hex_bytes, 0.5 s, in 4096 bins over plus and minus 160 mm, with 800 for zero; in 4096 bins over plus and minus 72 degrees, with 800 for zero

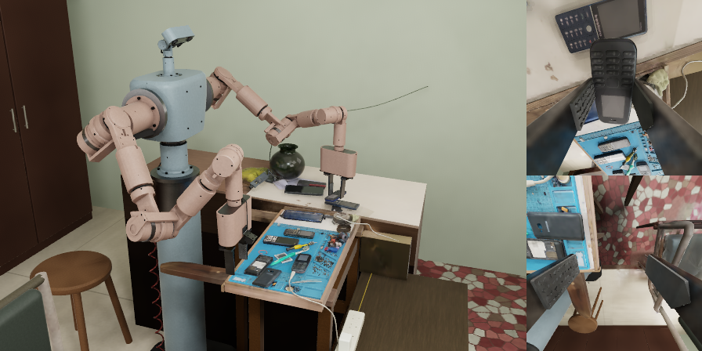R -75 741 1304, 2 100 0, -36 1 -93, 82. L 290 770 1902, 0 100 0, 78 0 -63, 43. Camera 858, 0 34 94, 100 0 0

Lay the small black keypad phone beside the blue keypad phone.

800800800800800800000B087748227FD7F82C28A2
